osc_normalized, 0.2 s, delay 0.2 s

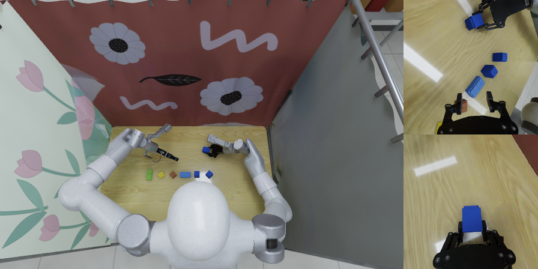R 471 -39 22, 18 68 -71, 97 -26 0, 31. L 394 163 123, -11 -62 -78, -50 -64 58, 44. Camera 13 -3 1288, 41 1 -91, 0 -100 -1

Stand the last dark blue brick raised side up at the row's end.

[-0.004, -0.003, 0.105, 0.000, 0.000, 0.000, 0.50, 0.127, -0.024, 0.103, -0.186, 0.136, 0.048, -0.27]
